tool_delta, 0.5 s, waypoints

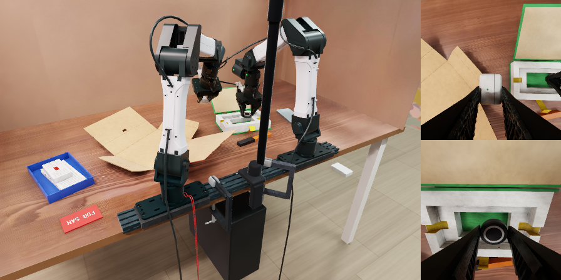R 157 511 1133, -5 99 13, 95 1 30, 41. L -26 416 1057, -17 87 47, 95 2 30, 34. Camera 565, 0 49 87, 100 0 0

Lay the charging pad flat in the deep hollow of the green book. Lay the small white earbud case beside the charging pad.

R491498525499496501459 L500501500499500500466
